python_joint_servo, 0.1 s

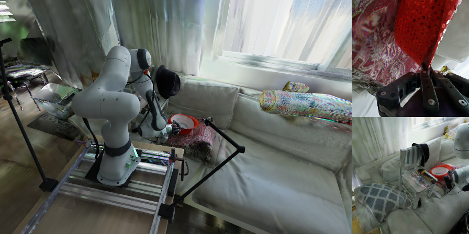R joints 9 69 -12 -122 -135 114 -97, 468 -221 187, 62 -68 -38, 52 0 86, 6. Camera -488 -376 1135, 74 16 -65, 21 -98 0
arm.servo_j([0.157, 1.209, -0.215, -2.128, -2.350, 1.992, -1.691])
arm.gripper.move(0.006)

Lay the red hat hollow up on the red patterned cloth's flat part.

arm.servo_j([0.155, 1.205, -0.217, -2.134, -2.352, 2.002, -1.698])
arm.gripper.move(0.000)
